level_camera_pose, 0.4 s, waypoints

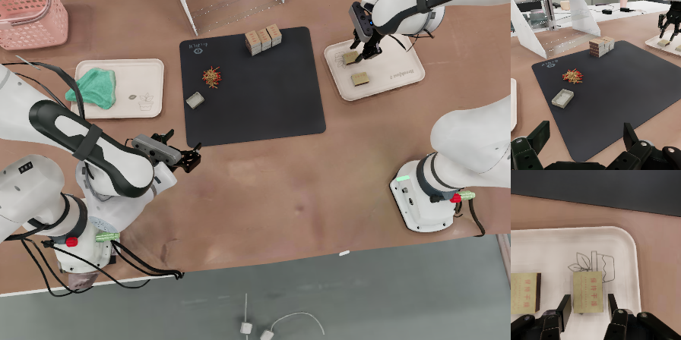R 334 1007 671, -25 97 -7, -28 0 96, 48. L -210 919 332, 39 50 77, 89 0 -45, 88. Camera 1040, -1 97 25, 100 1 0
R584752418475597493472500596048 L447730333539550577589500455088

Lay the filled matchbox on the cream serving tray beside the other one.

R588731418475596493472500596088
